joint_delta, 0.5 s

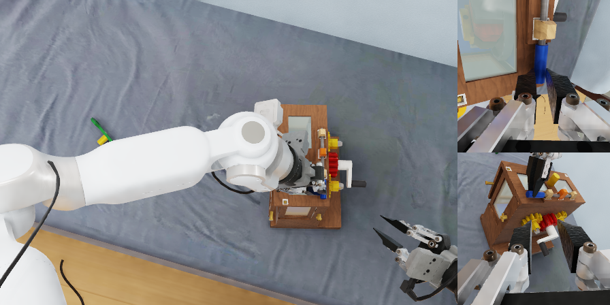R joints -23 16 -54 104 16 21 -5, 405 -126 261, 44 79 -42, 83 -19 52, 25. L joints 6 -54 50 -94 -148 17 -49, 449 -15 209, 11 -48 -87, 23 -84 50, 11. Camera 85 59 1417, 31 9 -95, 27 -96 0

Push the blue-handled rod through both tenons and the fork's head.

R500500500500500500500501 L500501500498505498502515
